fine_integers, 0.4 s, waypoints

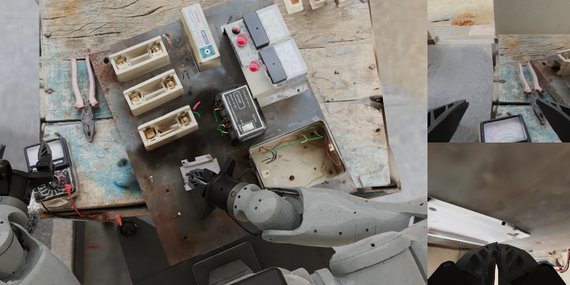R 295 -1 45, 59 50 -64, -64 77 0, 2. L 461 304 177, 79 -22 -57, -27 -96 -1, 79. Camera 148 -3 1218, 17 -7 -98, -36 -93 0
29524,-84,4536,-7787,21495,3717,215,46128,30366,17650,26508,-3738,13968,7880

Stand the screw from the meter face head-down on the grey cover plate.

29460,-41,4087,-7831,21479,3695,0,46128,30366,17650,26508,-3738,13968,7880
